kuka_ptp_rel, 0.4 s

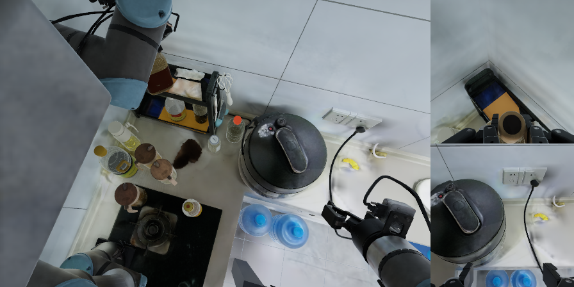R joints -72 -53 -113 -77 81 -163, 373 -370 427, 48 -2 -88, -2 -100 1, 87. L joints -96 -101 -63 -85 116 -227, 633 229 524, 37 40 -84, 73 -69 -1, 33. Camera 268 -62 1020, 30 8 -95, 26 -97 0

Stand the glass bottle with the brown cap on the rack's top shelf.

L: PTP_REL {A1 0.71, A2 -3.52, A3 3.55, A4 -1.47, A5 2.91, A6 -5.01}
L: GRIP(0.0)
